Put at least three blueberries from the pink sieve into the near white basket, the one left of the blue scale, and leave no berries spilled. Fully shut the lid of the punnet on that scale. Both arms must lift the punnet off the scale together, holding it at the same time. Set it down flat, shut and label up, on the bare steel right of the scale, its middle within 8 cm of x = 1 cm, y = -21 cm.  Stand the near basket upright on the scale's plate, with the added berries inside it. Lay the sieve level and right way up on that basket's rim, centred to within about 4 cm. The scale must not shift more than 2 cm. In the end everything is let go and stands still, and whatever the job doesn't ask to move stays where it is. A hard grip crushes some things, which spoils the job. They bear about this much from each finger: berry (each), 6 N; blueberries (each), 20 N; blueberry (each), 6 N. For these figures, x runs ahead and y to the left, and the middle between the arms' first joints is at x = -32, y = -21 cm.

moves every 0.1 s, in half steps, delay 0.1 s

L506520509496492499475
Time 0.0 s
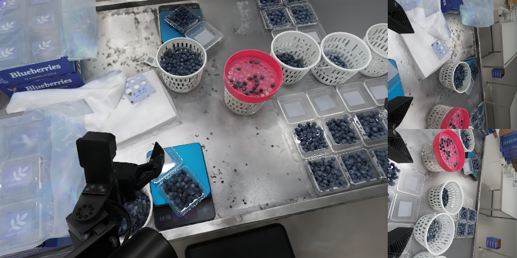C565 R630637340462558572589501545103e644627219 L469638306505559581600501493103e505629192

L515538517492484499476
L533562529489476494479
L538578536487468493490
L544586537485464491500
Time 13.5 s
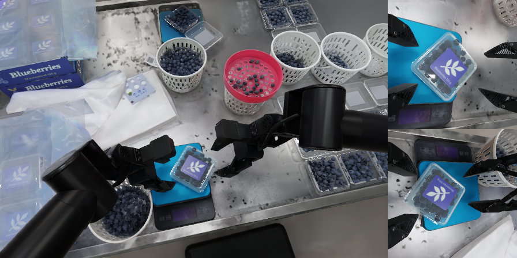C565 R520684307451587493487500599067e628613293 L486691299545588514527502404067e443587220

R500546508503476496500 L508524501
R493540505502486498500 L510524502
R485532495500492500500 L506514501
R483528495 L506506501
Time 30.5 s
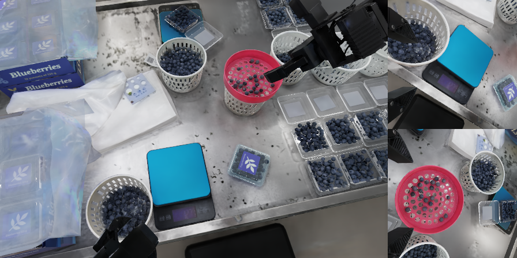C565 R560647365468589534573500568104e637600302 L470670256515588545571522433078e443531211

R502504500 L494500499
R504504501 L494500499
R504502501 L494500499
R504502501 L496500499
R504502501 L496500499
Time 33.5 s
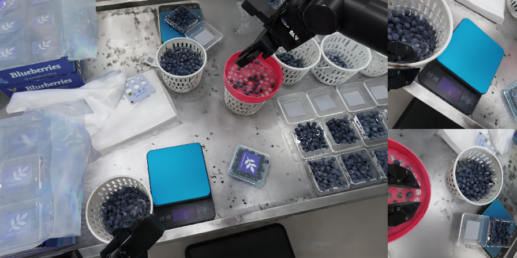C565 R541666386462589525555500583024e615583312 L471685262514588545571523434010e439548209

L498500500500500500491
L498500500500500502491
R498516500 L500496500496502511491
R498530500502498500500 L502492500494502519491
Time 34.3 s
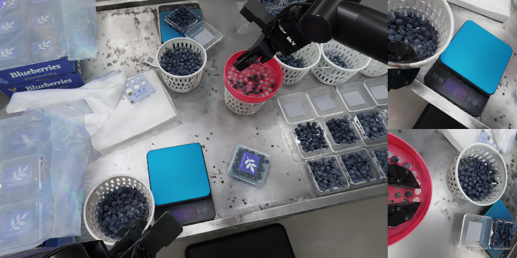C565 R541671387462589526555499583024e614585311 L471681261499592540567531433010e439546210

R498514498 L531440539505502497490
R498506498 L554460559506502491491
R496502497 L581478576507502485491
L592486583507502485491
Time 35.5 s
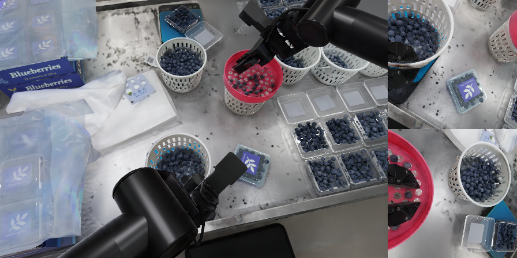C565 R540673386462589526555499584024e613586311 L510673289513589543571522433010e443587215

L501508504
L500504500
hold
hold
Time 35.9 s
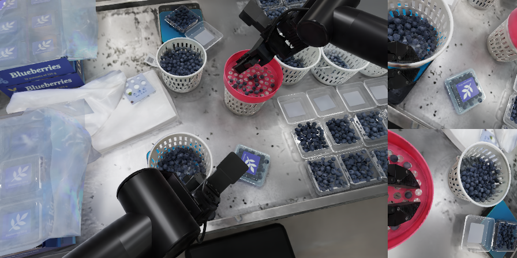C565 R540673386462589526555499584024e613586311 L511674290514589544571522433010e444589215

R500500500500500500495 L498502500500500500535
R500500500500500500495 L498502500500500500535
R500500500500500500495 L500502498498500500530
R500500500500500500495 L500500500500500500513
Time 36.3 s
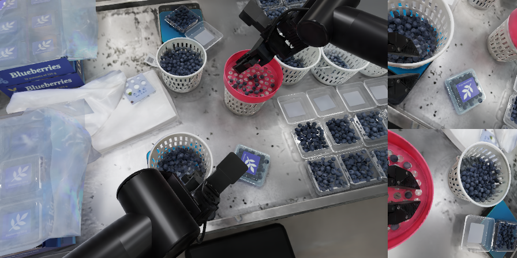C565 R540673386462589526555499584021e613586311 L511675290514589544571522433031e444589215

R500500500500500500495
R500500500500500500495
R500500500500500500495
R500500500500500500495
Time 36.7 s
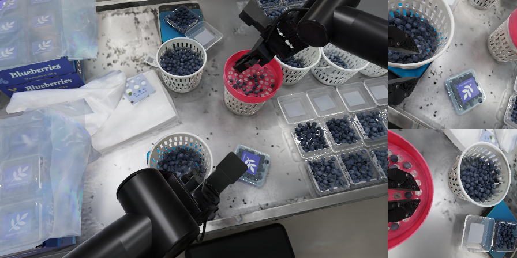C565 R540673386462589526555499584015e613586311 L511675290514589544571522433043e444589215

hold
hold
hold
hold
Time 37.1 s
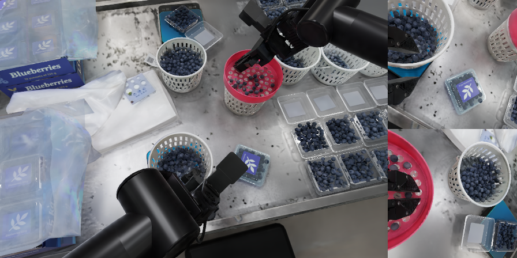C565 R540673386462589526555499584010e613586311 L511675290514589544571522433043e444589215

R500474500 L496478489
R500448500 L492454478
R494420489 L472434476502500498500
R489408470502498502500 L458426474503498496500
R471436427503492507500 L415434474501498492500
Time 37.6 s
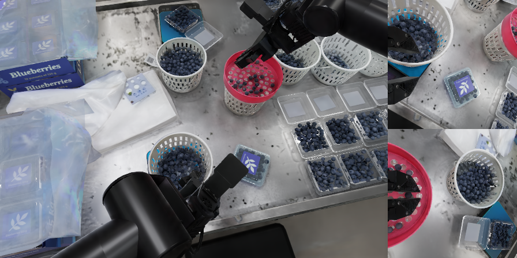C565 R539663383463589525555499584010e617584312 L510665286517588545572520434043e441574213

R464470398505492507500 L388440481503498486500
R459500370500490508500 L352448478501496486500e552260485
R458502368500490508500 L337446481501494484500e560326473
R461502371501490506500 L336446487503492484500e549396467
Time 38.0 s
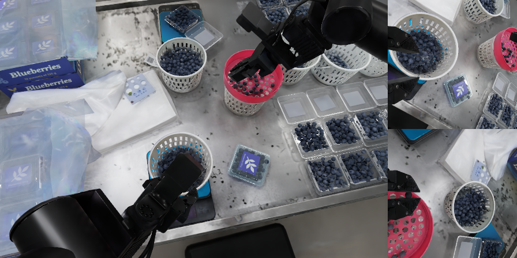C565 R533657366458587526550499586010e625590310 L498654284528584547574512434043e441536211

R459504370500490508500 L351450492505492485500
R457502372500490508500 L389462495505494487500
R454504367499490506500 L411472499504494491500
R449504370501492506500 L455484502501498494500
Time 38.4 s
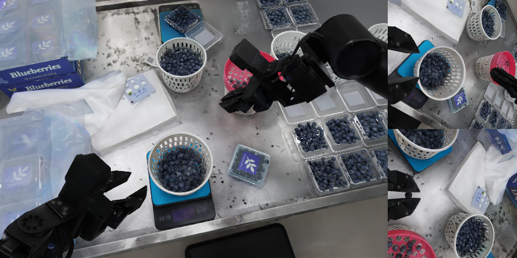C565 R525657341453584525545499589010e627603302 L471644282538578550578503437043e448522205

R445506371501492506500e482536468 L481496503
R434510374497492506500e468524476
R430514385500494502500
R423522400
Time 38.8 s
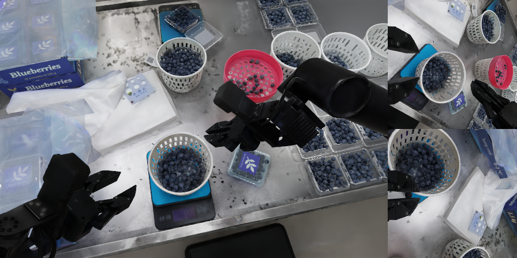C565 R512658314448582524541499591010e621611294 L465642282539577551578501438043e448522204

R423532412
R443554455e459500490
R456572484e475492503
R471582513
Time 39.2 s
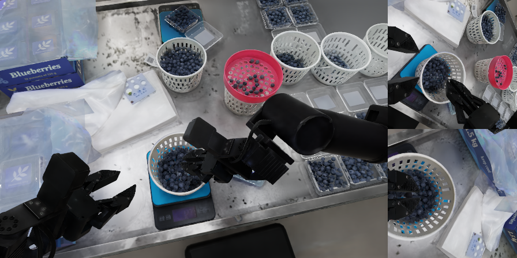C565 R497666300447582522539501592010e610615289 L465642282539577551578501438043e448522204

R471580513
R475574512
R477568512
R488540508
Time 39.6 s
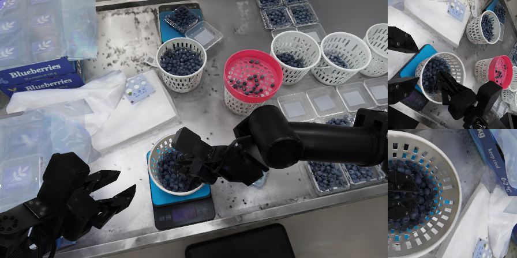C565 R490681301446582521540502592010e606613289 L465642282539577551578501438043e448522204

R507516526507498493500
R504500513
R502500509e502504498
R503502507e503510493
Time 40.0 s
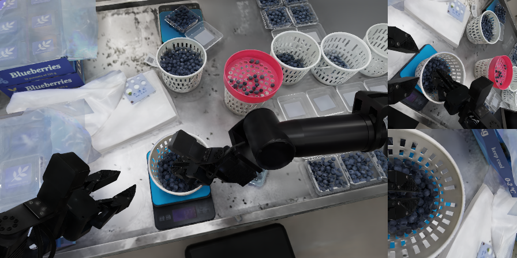C565 R490684302447582522539501592010e603607295 L465642282539577551578501438043e448522204

R501502504e504512489
hold
hold
hold
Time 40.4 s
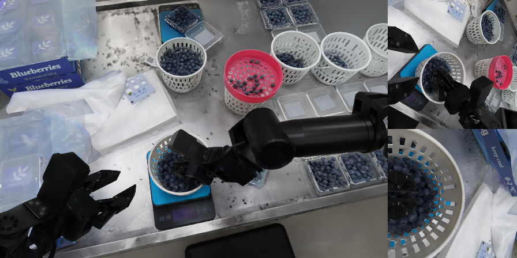C565 R490684302447582522539500592010e604608294 L465642282539577551578501438043e448522204

hold
hold
R502500502500502500514
R500498500500502500514
R509474496500500500510
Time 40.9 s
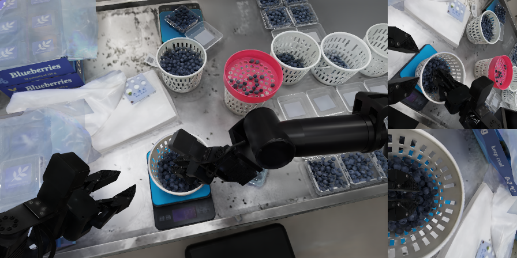C565 R490684303447582522539500592016e604607295 L465642282539577551578501438043e448522204

R520452490
R529420489
R535404486
R544402504
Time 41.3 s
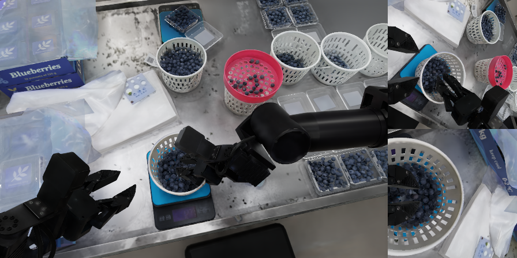C565 R495676301449583522540500592022e608607297 L465642282539577551578501438043e448522204

R553412520
R571442564
R580464595502498500500
R586480618503496494500
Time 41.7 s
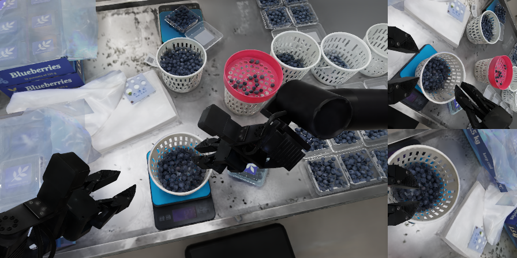C565 R508660306447583520538501592023e621601303 L465642282539577551578501438043e448522204

R579480621503492493500
R571484628502486490500
R570486633500484488500
R568488633501482484500e507434526
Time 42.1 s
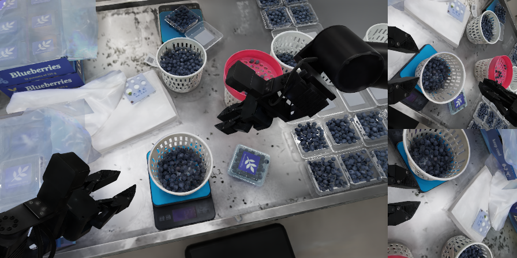C565 R523658329450585514529501596023e632589310 L465642282539577551578501438043e448522204

R566490633501482484500e496436524
R562490626499482485500
R563490628501480484500
R566510623503484486500
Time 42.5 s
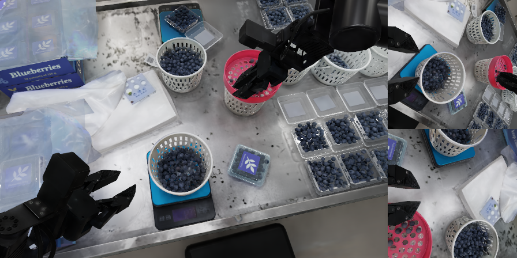C565 R537657354458590505514501599023e631576314 L465642282539577551578501438043e448522204

R564530612502488488500
R556550582500494492500
R540552556e477532494
R520534524e491528494
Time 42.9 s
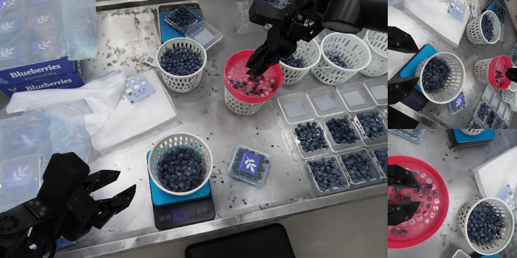C565 R548662375463593503506499600023e626572316 L465642282539577551578501438043e448522204

R502516500
R489500496
R492500499
R494500499
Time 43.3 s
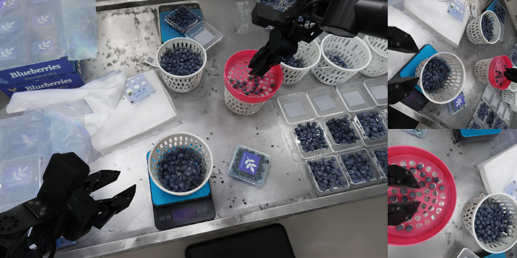C565 R550666376464593503507500600023e625575315 L465642282539577551578501438043e448522204

hold
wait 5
R498516500
R494530499
R496534497500498502500
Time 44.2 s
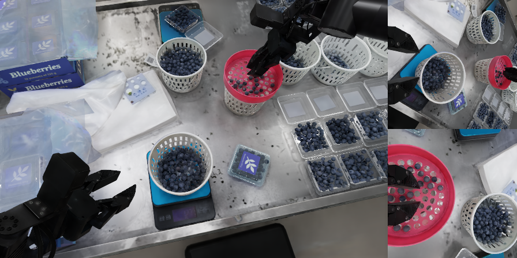C565 R549667376463593503506499600023e624576315 L465642282539577551578501438043e448522204

R500528498
R504526499
R501522496
R501514496
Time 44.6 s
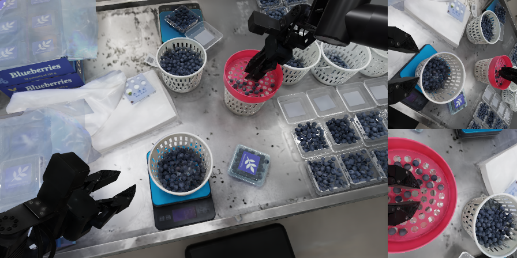C565 R549672376462592503506499600023e622579314 L465642282539577551578501438043e448522204

R504506499
hold
hold
R506504501
R508504501
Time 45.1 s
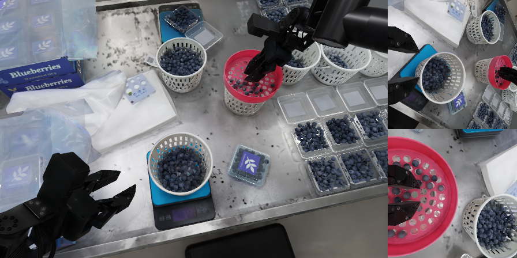C565 R549673376462592503505499600023e622580314 L465642282539577551578501438043e448522204

R508504500
R506502499
R504502499
hold
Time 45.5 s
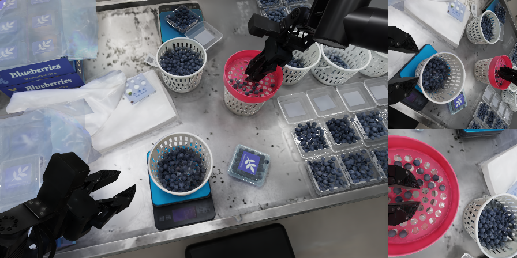C565 R549673376462592503505499600023e622580314 L465642282539577551578501438043e448522204

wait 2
R502500500500500498495
R502500500500500498495
R500498500500500500495
R498498502500500500495
R500498502500500500495
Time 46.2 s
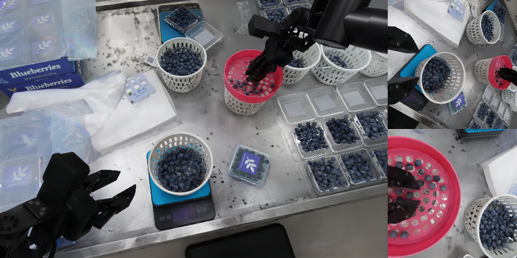C565 R550674376463593503505499600018e622580314 L465642282539577551578501438043e448522204

R500498502500500500495
R500498500500500500495
hold
hold
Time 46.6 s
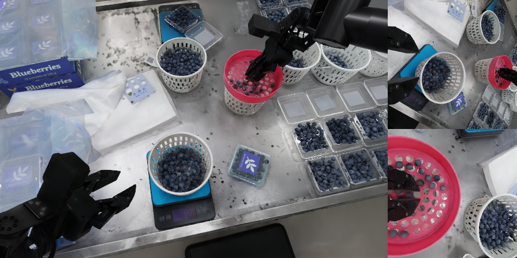C565 R550674376463593503505499600012e622580314 L465642282539577551578501438043e448522204

hold
hold
R500476500
R500452500
R490424490502502502500
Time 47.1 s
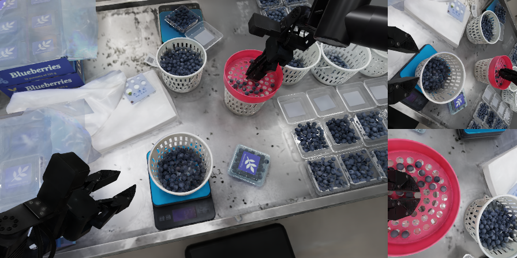C565 R550671376463593502505500600011e624578314 L465642282539577551578501438043e448522204

R482412476501506504500
R459436437502510509500
R444464408504514513500
R435490382499514514500e532566480
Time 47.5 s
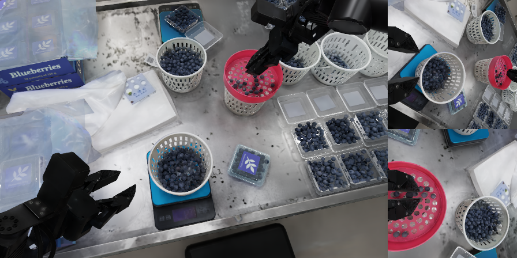C565 R545658368460591507513498599011e631575315 L465642282539577551578501438043e448522204

R435498382499516514500e514588470
R430500377499516516500
R430500375499516514500
R428500374499516514500
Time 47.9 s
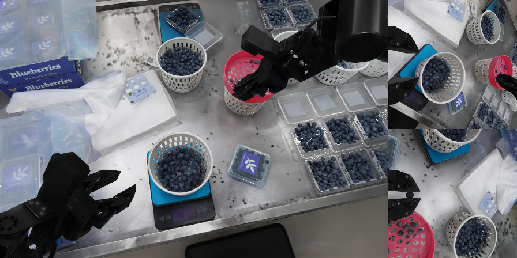C565 R534657349455588515524496597011e634587310 L465642282539577551578501438043e448522204

R428500376497516516500
R427504378495514513500
R427508380496512511500e457562449
R419510381497506507500e450540462
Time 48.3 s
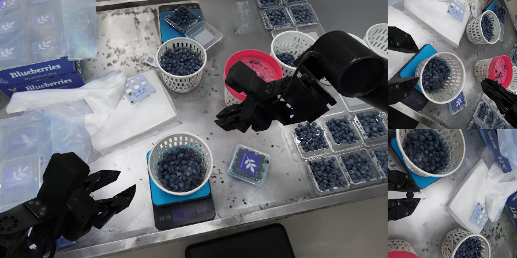C565 R519656324449583523538498593011e625607298 L465642282539577551578501438043e448522204

R419516389499502504500
R420526405
R429540423
R446558461e461500491
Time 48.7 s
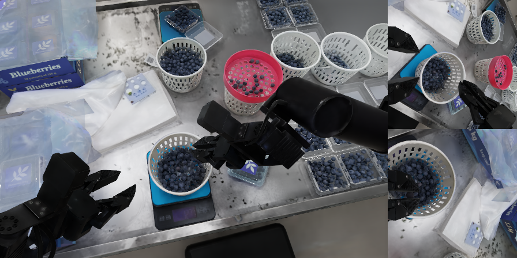C565 R503660305447581524540499592011e615614291 L465642282539577551578501438043e448522204

R458570486e473492501
R471578513
R470576509
R472572507
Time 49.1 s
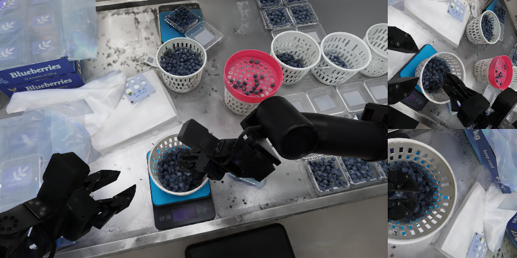C565 R494673303447581523540500592011e609613290 L465642282539577551578501438043e448522204

R476566508
R487538504
R500514510e490476520
Re495486513
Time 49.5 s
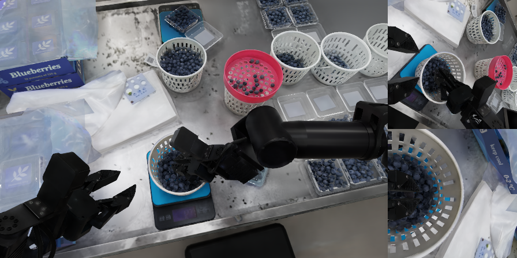C565 R491683304447582523540500592011e605611291 L465642282539577551578501438043e448522204

R501500506
hold
hold
hold
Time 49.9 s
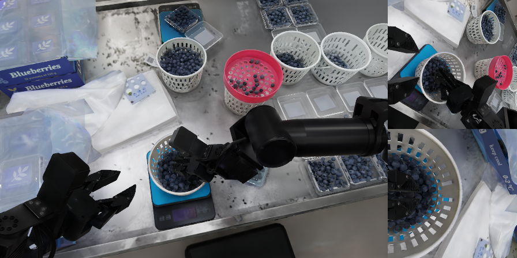C565 R490683304447582523540500592011e604610293 L465642282539577551578501438043e448522204

R500500500500500500513
R500498500500500500513
R509478496500500500510
R520456492
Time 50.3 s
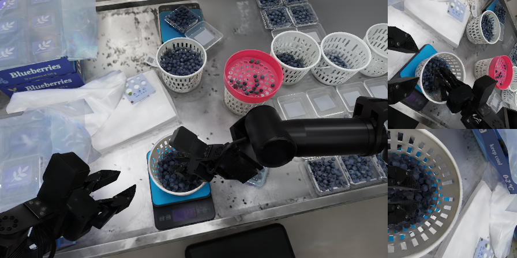C565 R491683304447582523540500592021e605609293 L465642282539577551578501438043e448522204

R527428489
R533412488
R540406495
R546410505
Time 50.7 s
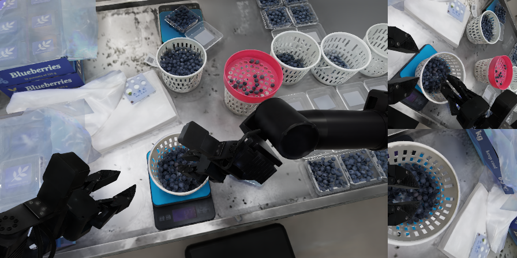C565 R496672301448582523540500592023e610609295 L465642282539577551578501438043e448522204

R561436544
R573458577
R582478605501508496500
R578482606499512496500
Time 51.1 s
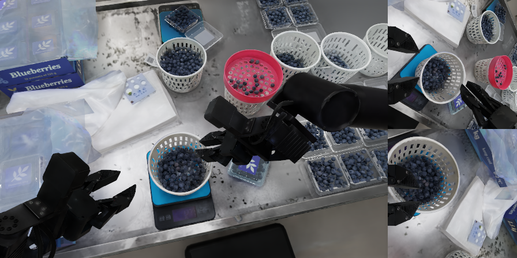C565 R508659308447582522539501592023e622605300 L465642282539577551578501438043e448522204

R572486611497518495500
R574492616496524491500
R568494615494528491500
R567494619494530491500
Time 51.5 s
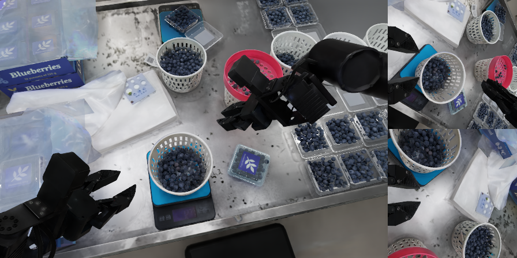C565 R525657331455586526552502585023e631598305 L465642282539577551578501438043e448522204

R567494619494532489500e494482511
R567494619494532489500e485480513
R558494611492530490500
R560496613492530490500
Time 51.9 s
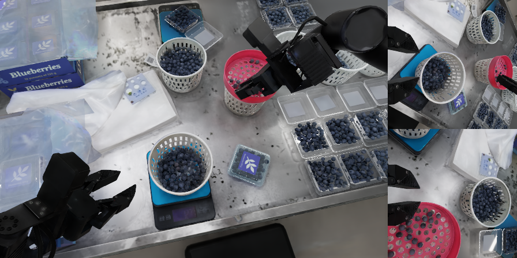C565 R539657355469590530570500572023e631593308 L465642282539577551578501438043e448522204

R558512605493524493500
R559530597497518495500
R550542569499510496500
R536544547
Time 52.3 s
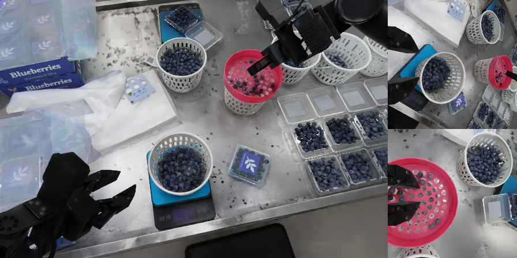C565 R551662375477593530580500560023e627587311 L465642282539577551578501438043e448522204

R514526521
R503508507
R494498501
R496498499
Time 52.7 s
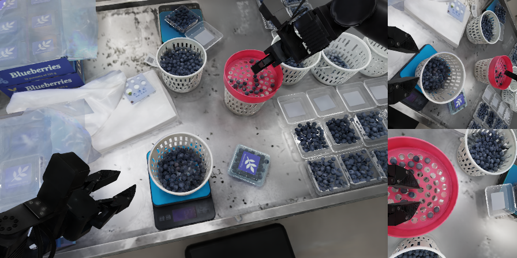C565 R555666379479593530580499559023e626586312 L465642282539577551578501438043e448522204

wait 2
R496512501
R494528501
R496530497
R499528496
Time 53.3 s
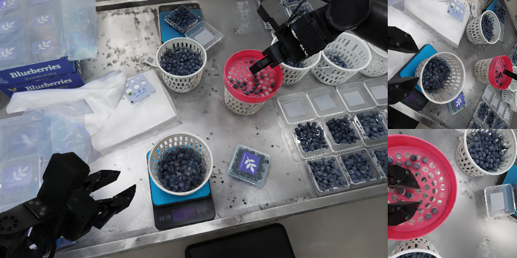C565 R554669380478593530580499560023e625586311 L465642282539577551578501438043e448522204

R500522498
R500522498
R500514498
R501506496
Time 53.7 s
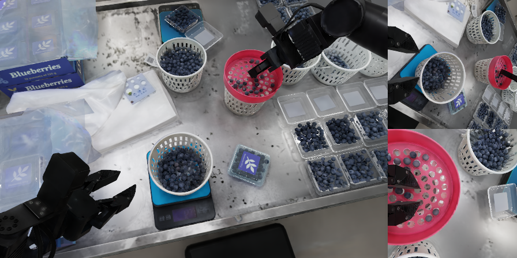C565 R554673380478593530580499560023e624588311 L465642282539577551578501438043e448522204

hold
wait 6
R500500500500500502495
R500500500500500502495
R500500502500500500495
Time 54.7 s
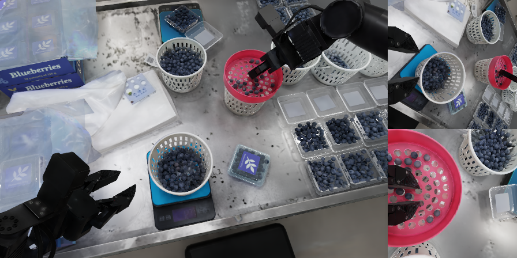C565 R554673379478593530580500560022e624588311 L465642282539577551578501438043e448522204

R498500502500500500495
R498500500500500500495
R498498500500500500495
R500500500500500500495
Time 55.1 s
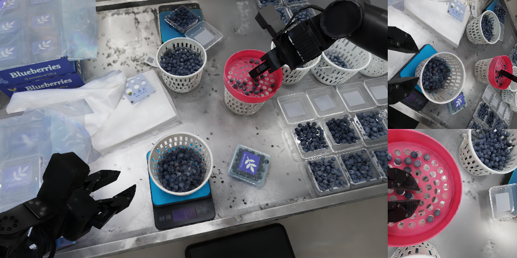C565 R554673379478593530580500560016e624588311 L465642282539577551578501438043e448522204

R498500500500500500495
hold
hold
hold
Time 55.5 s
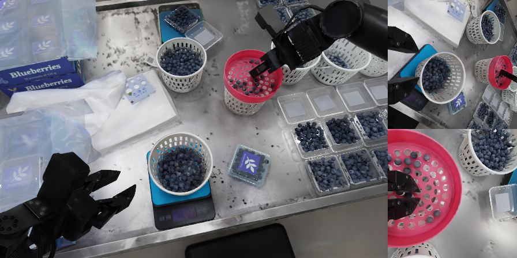C565 R554673379478593530580500560009e624588311 L465642282539577551578501438043e448522204

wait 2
R502474500
R500448500
R488422488504494503500
R480412468505490505500
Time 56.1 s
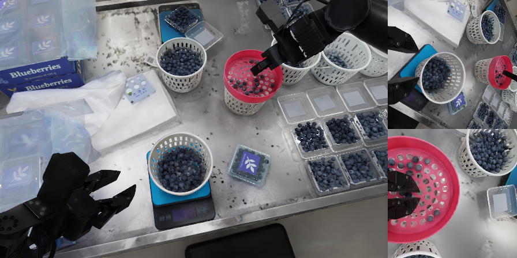C565 R553667378478593530580500560009e625587311 L465642282539577551578501438043e448522204

R459442429505482507500
R441478401506476509500
R434502377506472509500
R435504380506472509500
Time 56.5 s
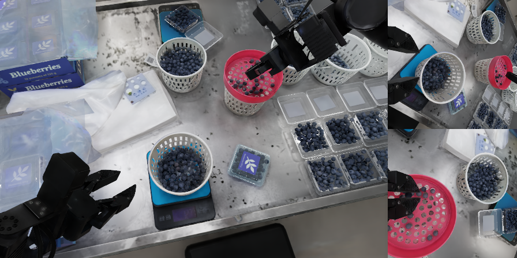C565 R545656366471591531573500569009e631589310 L465642282539577551578501438043e448522204

R435504380506472509500
R435504380506472509500e497550471
R436506378504472509500e488550469
R428502374504474509500
